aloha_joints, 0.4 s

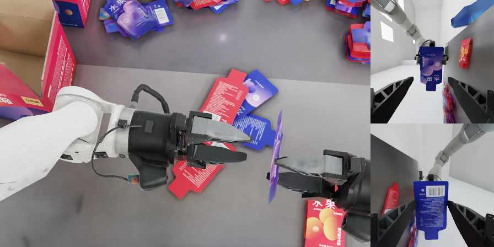R joints -47 -17 8 -102 -60 -39 -48, 306 -89 164, 7 100 -1, 0 0 100, 64. L joints 51 -40 -20 -93 56 -47 29, 334 -31 165, -7 -100 0, 1 0 -100, 76. Camera 98 28 787, 39 3 -92, 9 -100 0
[0.892, -0.700, -0.350, -1.631, 0.979, -0.822, 0.508, 0.93, -0.824, -0.290, 0.132, -1.775, -1.045, -0.688, -0.844, 0.78]

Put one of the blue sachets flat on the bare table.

[0.886, -0.726, -0.341, -1.627, 0.974, -0.812, 0.498, 0.94, -0.824, -0.289, 0.133, -1.776, -1.044, -0.688, -0.843, 0.73]
